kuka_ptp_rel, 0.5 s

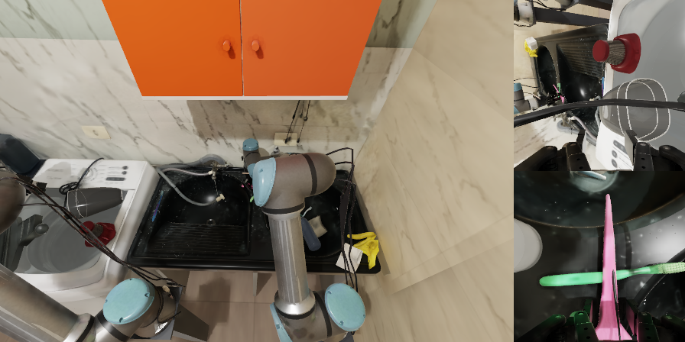R joints 104 -50 91 -131 -90 -44, 616 -17 19, 0 -1 -100, -85 52 0, 44. L joints 147 -52 58 -59 -129 64, 361 795 294, 27 -74 -62, 2 65 -76, 50. Camera -120 -48 971, 67 0 -75, 2 -100 2

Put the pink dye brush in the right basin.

R: PTP_REL {A1 0.07, A2 -0.08, A3 -0.11, A4 -0.01, A5 0.03, A6 -0.05}
R: GRIP(0.4)
L: GRIP(49.6)
